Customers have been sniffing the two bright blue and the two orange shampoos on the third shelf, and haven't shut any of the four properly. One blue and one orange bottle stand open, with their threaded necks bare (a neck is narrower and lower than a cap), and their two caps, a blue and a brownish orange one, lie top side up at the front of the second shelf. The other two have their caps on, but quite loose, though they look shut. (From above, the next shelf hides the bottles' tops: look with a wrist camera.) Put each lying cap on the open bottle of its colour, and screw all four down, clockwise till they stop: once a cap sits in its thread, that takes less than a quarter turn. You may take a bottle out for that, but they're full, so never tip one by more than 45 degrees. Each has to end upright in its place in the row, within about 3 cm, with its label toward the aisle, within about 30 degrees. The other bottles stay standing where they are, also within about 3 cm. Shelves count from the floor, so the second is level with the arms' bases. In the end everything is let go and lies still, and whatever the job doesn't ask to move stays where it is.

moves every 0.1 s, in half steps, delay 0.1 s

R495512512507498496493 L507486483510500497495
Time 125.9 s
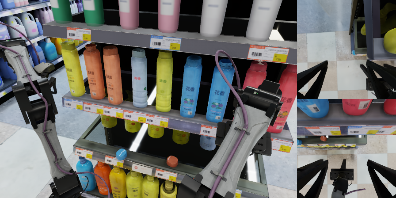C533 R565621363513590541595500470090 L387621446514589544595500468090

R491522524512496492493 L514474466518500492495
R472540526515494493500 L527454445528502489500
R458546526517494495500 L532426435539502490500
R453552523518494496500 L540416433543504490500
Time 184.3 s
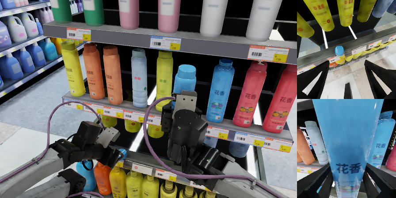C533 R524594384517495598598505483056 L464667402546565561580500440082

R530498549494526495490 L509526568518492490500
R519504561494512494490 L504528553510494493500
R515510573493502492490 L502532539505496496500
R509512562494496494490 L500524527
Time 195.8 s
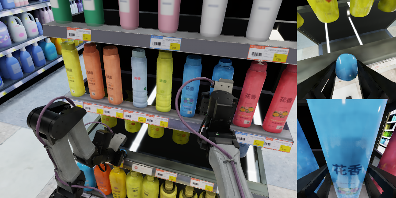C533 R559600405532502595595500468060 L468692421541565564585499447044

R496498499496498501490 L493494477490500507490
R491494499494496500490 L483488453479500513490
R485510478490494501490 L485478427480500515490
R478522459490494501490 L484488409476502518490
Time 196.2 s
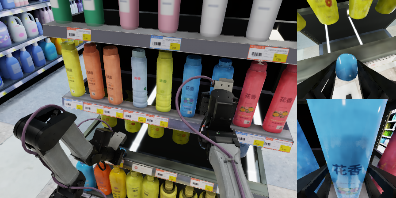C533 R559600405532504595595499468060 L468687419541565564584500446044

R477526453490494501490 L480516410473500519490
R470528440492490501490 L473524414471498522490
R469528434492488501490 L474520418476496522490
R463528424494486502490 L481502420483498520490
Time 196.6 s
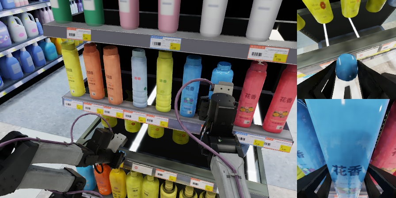C533 R556600396529507595596499471060 L468682408540570559582501443044

R468528447494488500490 L481498447488496514490
R461520456498484501490 L477486455490494514490
R453502458508480499490 L479472454492496513490
R446474448521476500490 L489454445495500512490
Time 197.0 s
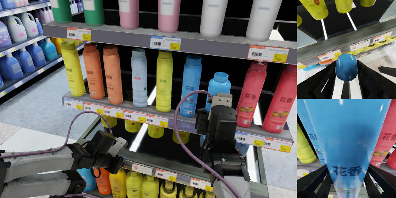C533 R551606386523514596597498477060 L469679399539573556580502441044

R442454451534478502490 L490436455498500507490
R443448466539482504490 L483434468498496507490
R446460482538486507490 L479436473498496507490
R473468494530498507490 L479456481498496507490
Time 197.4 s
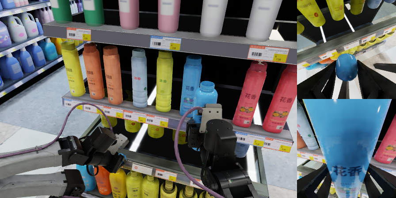C533 R538608378504511599600497496060 L471666392544572554577501436044

R479470500531504511490 L483452485500498506490
R477466505536508516490 L482446489501498508490
R459476511538502520490 L488426487502502506490
R475466508534504523490 L491446492
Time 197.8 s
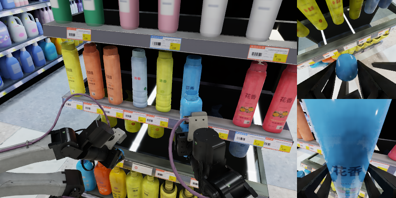C533 R529616379496512599600494505060 L470656389545571554576501435044

R482462508536508526490 L489452491500500506490
R478458509537508530490 L486452488501502508490
R456472508535500531490 L489430487502504508490
R469468508530500528490 L491446492
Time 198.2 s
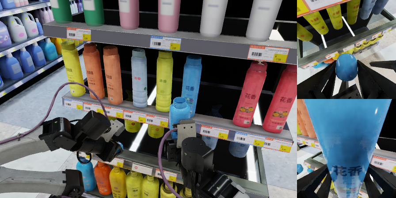C533 R521622380492508599599494508060 L470644387548570554574501433044

R473468507529500531490 L487450493502500508490
R468466506530500535490 L485452492501500510490
R456474506530496536490 L486430490502502508490
R446490507525492534490 L490418488504502505490
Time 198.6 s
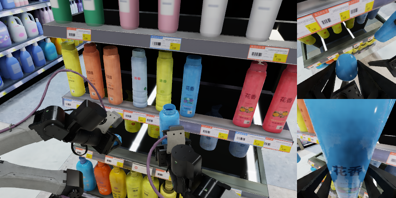C533 R514629381487507599599495513060 L470633384550568553572501431044

R448494508523494533490 L488424489504502507490
R452488507524494534490 L488428489505502509490
R471460503527498538490 L487460498504498511490
R484452503524500536490 L500462494505498509490
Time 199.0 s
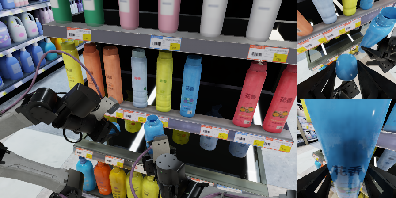C533 R503642383480511597597491521060 L470618381555566552568500427044

R490444501524502536490 L515460487504498507490
R484458503520500531490 L531442478505502503490
R488470502517500526490 L526452490504496501490
R496470501515502522490 L529468491504492501490
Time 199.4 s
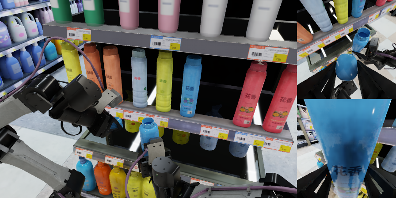C533 R499644384478509597597492522060 L474609377558565549564501423044

R500458500516502524490 L534480487504492501490
R500454500516502524490 L543482482504496501490
R500456500515502522490 L541486485504494501490
R499460498514502523490 L533490492504492501490
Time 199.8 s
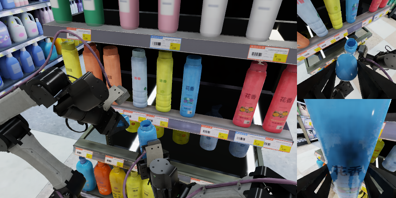C533 R498646384478510597597491523060 L480604373559565548563500423044

R501458497514502523490 L523490495504494499490
R502456499515502522490 L518492498504494499490
R504454501515502522490 L515494500504496501490
R504454501516502524490 L516496497504496501490
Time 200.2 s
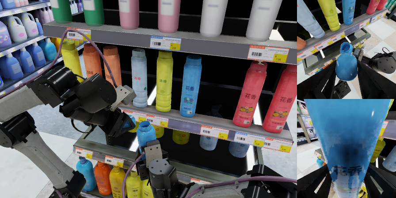C533 R498647384478511597597491523060 L484603371559564548564499423044

R506452498516502524490 L518498496505498503490
R504454499516502524490 L520498496505498503490
R504454501514502523490 L520498496505498503490
R504456501513502521490 L515498500506498500490
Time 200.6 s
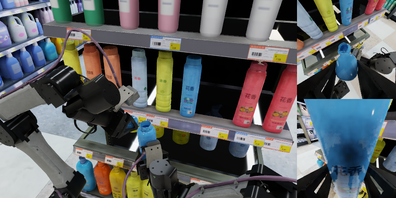C533 R498647384477509597597492523060 L486603369559565548564499423044

R504462501512502517490 L509498501506496500490
R503468501509502516490 L506498505506496500490
R502478499507502510490 L504498505504496501490
R502486499504502505490 L504500507504496501490
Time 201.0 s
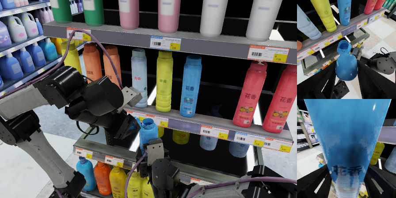C533 R498643384478504597597497522060 L488603369559565548563500423044

R500494500 L504500507504496501490
L504500505504496501490
L503500503
R496502499
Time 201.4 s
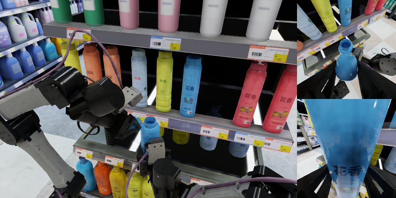C533 R499641384479502598598499521060 L488603369558564550564501423044

R497502499
hold
hold
hold
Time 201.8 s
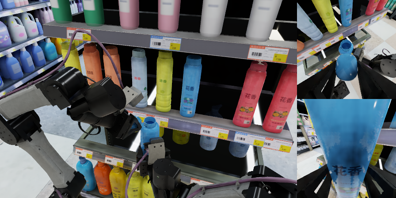C533 R498641384479502598598499521060 L488603370558564551565501424044

L526496510501504497490
L550494520502504493490
L559494521502506493490
L559502519501510496490
R498504501 L554510517500512500490
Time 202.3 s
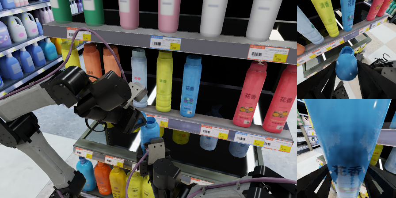C533 R498641384479502598598499521060 L493601374559561553567500426044

L545512517501512502490
L542512512501512502490
L536512507501512502490
L528512504499512503490
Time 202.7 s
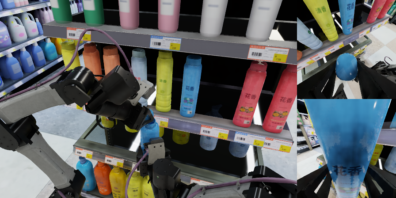C533 R498641384479502598598499521060 L498601378559560553566501425044

L522514503499510503490
L519516507499508504490
L518518509499508504490
L518518511498506507490
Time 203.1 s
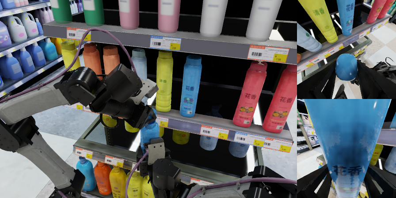C533 R498641384479502598598499521060 L499602380559560553565502424044

L517518507497506505490
L515514501497508505490
L513510496498508501490
L511508496498508501490
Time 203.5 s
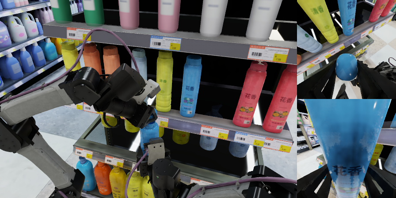C533 R498642384479502598598498521060 L500603381558562553565504424044

L511508496498506501490
L509508495498506501490
L507508496
L506506498
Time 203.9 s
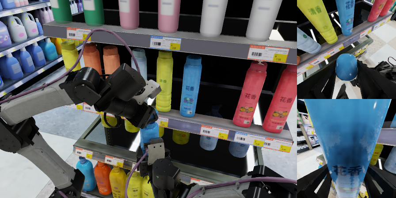C533 R498642384479502598598498521060 L501604381559562552564504423044

L504502499
hold
hold
hold
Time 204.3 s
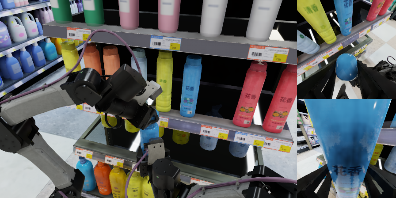C533 R498642384479502598598498521060 L502604381559562551563504422044

hold
L498510501
L498518501
L497526499
L496522499
R500492500 L497530499
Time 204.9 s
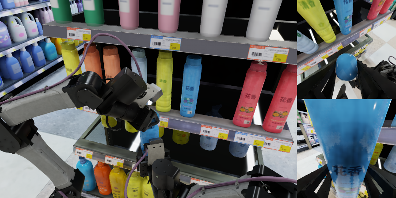C533 R498643384479503598598497521060 L502606381560562551563504423044

R500490500 L500536500
R500488500504500505490 L502542499497500505490
R500484500504500507490 L499540498497500509490
R500482500505500509490 L495546497496502514490
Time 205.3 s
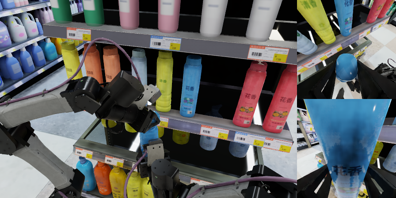C533 R498644384479505598598496521060 L503607381563558552564500423044

R500480500505500509490 L492552496497502516490
R500480500505500509490 L488558495495502518490
R500482500505500509490 L486566496496502520490
R500482500505500509490 L484570495495502525490
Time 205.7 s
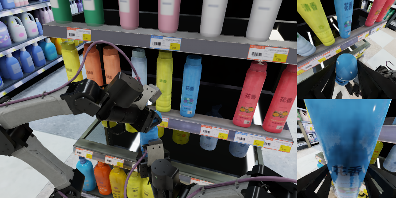C533 R499644384479505598598495521060 L504607382566554553564498423044

R500482500505500509490 L484570495496502527490
R498480501505500509490 L482566495495500529490
R498480501505500509490 L480564496495500529490
R498480501505500509490 L482564495495502529490
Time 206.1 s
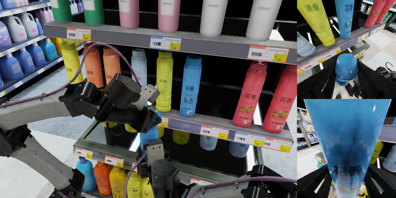C533 R499644384479505598598495521060 L504607382567552553564496423044

R498480501505500509490 L481564493495502529490
R498480501505500509490 L482564495495502529490
R498480501505500509490 L482564495495502529490
R498480501505500509490 L482564495495502529490
R498482501505500509490 L481564493495502529490
R498482501504500507490 L481566493495502531490
R498482501504500507490 L481548493495502531490
R498482501504498507490 L481528493495502531490
R498484501504498507490 L481508493495502529490
R496488501504500505490 L481490493494502527490
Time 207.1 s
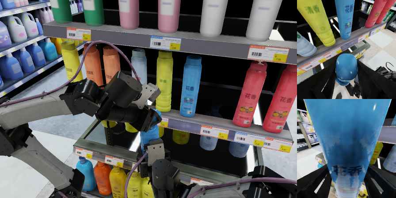C533 R499643384479504598598497521060 L504605382565554553564498423044

R496498501 L479490492495502525490
R498508501 L475490493496502520490
R500524500495500491490 L475504495495500518490
R500534500492500488490 L480512496497500516490
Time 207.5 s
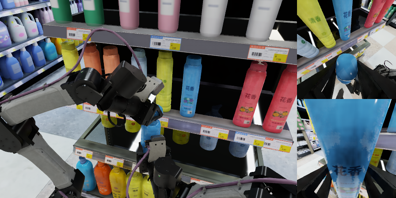C533 R498637384479497598598504521060 L504601382563558552563501423044

R500536500491500486490 L486514496497500511490
R502532499492500488490 L489510497499500509490
R504528499493500490490 L491504497
R504528499493500490490 L492502496
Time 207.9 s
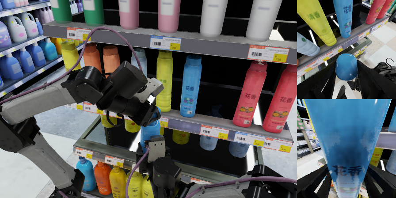C533 R498638384479498598598503521060 L503602381560561552563503423044

R504524499495500491490 L495500497
R504520499496500493490 L496494499
R504514499 L498494501
R504512499 L500494500
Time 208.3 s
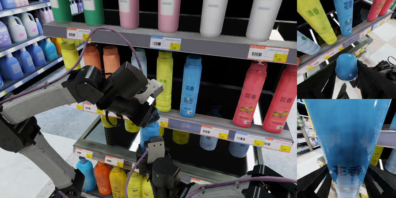C533 R498640384479501598598500521060 L502603381558563551563505423044

R503508497
R501504497
hold
R500496500
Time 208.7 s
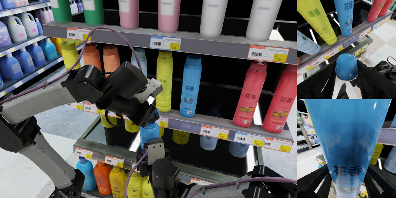C533 R498642384479503598598498521060 L502603381558563551563504423044

R500494500
R500494500
R500494500 L475504487499498503490
R500496500 L453508479498498507490
R500496500 L449510478501496508490
L444504482502494506490
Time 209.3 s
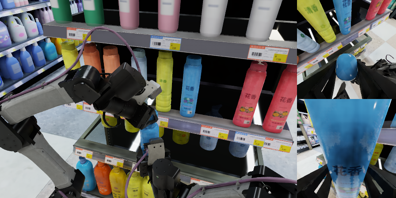C533 R498642384479503598598498521060 L500603379559564550562504422044

L448504487502492506490
L452504488501492504490
L458500492503492503490
L463498495504492501490
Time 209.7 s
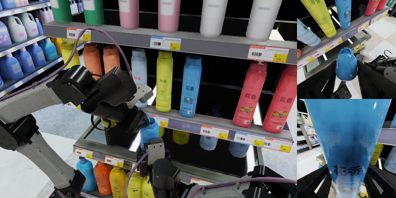C533 R498642384479503598598498521060 L494603374558566549562503422044

L466498498504492501490
L471498503505492503490
L477498501504492501490
L485498499501494497490
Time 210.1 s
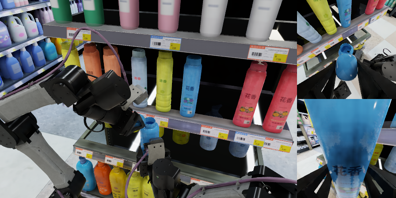C533 R498642384479502598598499521060 L491603372558565549563503422044

L490500495501494496490
L491500499501494497490
L490500503504494499490
L490500509504494501490
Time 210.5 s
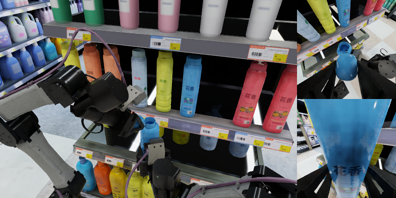C533 R498642384479502598598499521060 L490603370559565548563499423044

L490500509507496502490
L490500509507496502490
L490500509507496502490
L492500509505496503490
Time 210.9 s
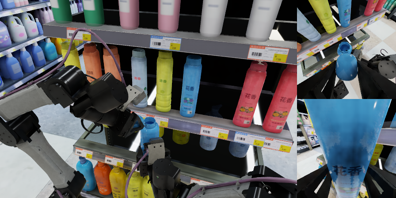C533 R498642384479502598598499521060 L490602370559565549564500423044

L494502506
L495502504
hold
hold
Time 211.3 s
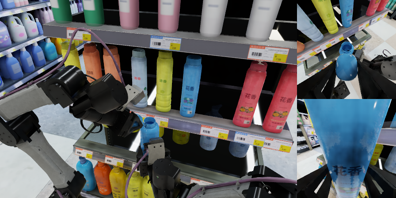C533 R498642384479502598598499521060 L489602371557564551565502424044

hold
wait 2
L526500510501504496490
L546498519502504493490
L557498520501506491490
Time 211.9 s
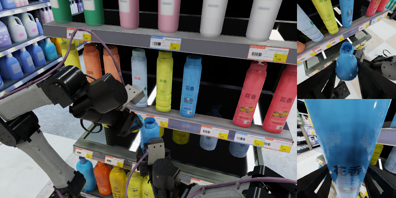C533 R498642384479502598598499521060 L490602372557564552566502425044

L559500515500510494490
L557504513501512496490
L550506513499512498490
L545506511500512500490
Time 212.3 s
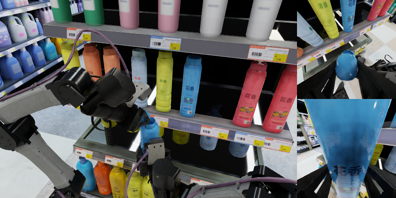C533 R498642384479502598598499521060 L495602377558561553566501425044

L540504506499510498490
L534506502499510498490
L529508505500508500490
L524508509499506503490
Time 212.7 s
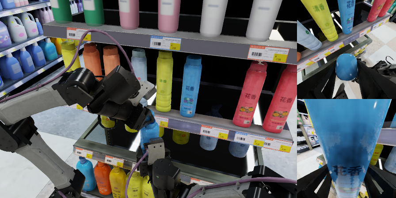C533 R498642384479502598598499521060 L498603379559561552565502424044

L523508512499506503490
L522508510499506503490
L522504503498506501490
L521504500498506501490
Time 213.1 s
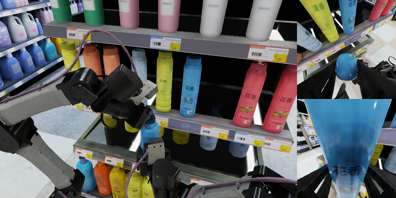C533 R498642384479502598598499521060 L499604381558562553565504424044

L520504498497506499490
L518500496497506497490
L516498497499506496490
L516500497499506496490
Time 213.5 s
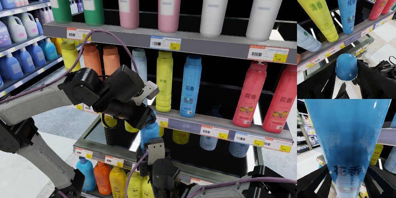C533 R498641384479502598598499521060 L499604381558563552565504424044

L514500498
L510502499
L506502500
L502504499
